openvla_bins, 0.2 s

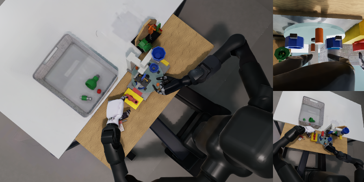R 97 -44 1274, -72 -34 60, -49 87 -10, 31, tips -31 95 160, -34 145 176, -32 94 110, -52 98 108, -68 101 103. L -42 70 1270, 51 2 86, -15 -98 11, 56, tips -7 103 161, -6 180 165, 9 105 109, 27 109 111, 48 115 108. Camera 1351, 0 -10 -99

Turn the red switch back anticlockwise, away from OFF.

128 128 128 128 128 128 151 128 128 128 128 128 128 128 128 128 128 128 128 128 128 128 131 123 129 127 127 131 249 128 128 128 128 128 128 128 128 128 128 128 128 128 128 128
